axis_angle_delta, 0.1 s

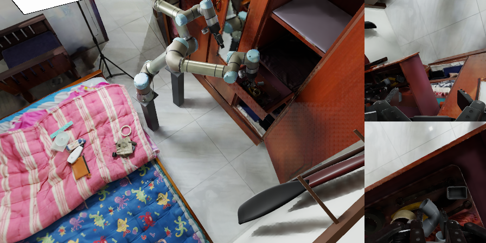R 685 245 515, 14 15 -98, -75 66 -1, 27. L 366 286 639, 58 -4 -82, -67 55 -50, 88. Camera 976 -817 1888, -30 33 -89, 75 66 -1

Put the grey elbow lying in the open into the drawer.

right position: 0.2 0.4 -2.4; rotation: -0.92 0.20 0.34 0.2; gripper: 0.0
left position: 0.0 0.0 0.0; gripper: 8.7
